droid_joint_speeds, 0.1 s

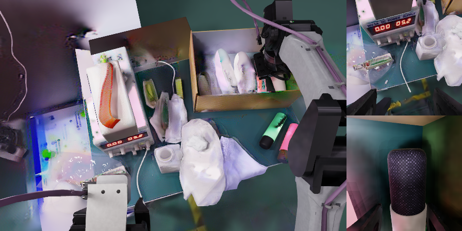R joints 3 146 126 -54 18 -10, 552 -253 29, 26 -29 -92, 14 -93 33, 44. L joints -73 61 60 -80 -38 -75, 149 97 223, 62 6 -78, 9 -100 -1, 56. Camera 149 -4 660, 36 6 -93, 7 -100 -3

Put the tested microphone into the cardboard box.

[0.04, -0.13, 0.00, -0.14, 0.01, 0.04, 0.45, 0.00, 0.00, 0.00, 0.00, 0.00, 0.00, 0.37]
